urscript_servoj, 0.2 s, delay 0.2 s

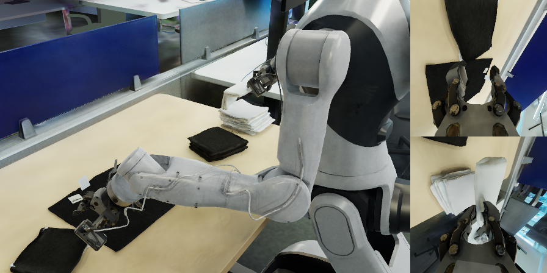R joints 30 -15 -52 -132 -70 0 53, 411 -284 193, 70 0 -72, 72 -2 70, 16. L joints 85 -76 -118 -94 -11 52 -8, 437 536 93, 66 27 -70, 65 27 71, 50. Camera -241 953 740, 51 -71 -48, -82 -58 -1
servoj([0.5245, -0.2693, -0.9074, -2.3123, -1.2156, 0.0022, 0.9289]) # right
rq_move(221) # right
servoj([1.4901, -1.3263, -2.0532, -1.6358, -0.2002, 0.8995, -0.1313]) # left
rq_move(149) # left

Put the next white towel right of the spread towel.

servoj([0.4165, -0.5557, -0.8076, -2.2462, -1.0765, 0.1545, 1.0203]) # right
rq_move(255) # right
rq_move(148) # left
